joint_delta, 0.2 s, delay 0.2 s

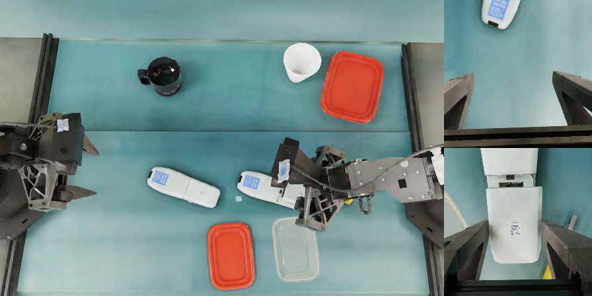R joints 4 -3 45 -9 35 28, 0 -151 52, 7 23 -97, 95 -31 -1, 44. L joints 2 -44 56 0 50 0, 10 240 157, 2 -46 -89, -100 -4 0, 66. Camera -144 7 835, 29 1 -96, 2 -100 0

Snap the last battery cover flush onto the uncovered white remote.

R503507493498496504456 L500500500500500500501
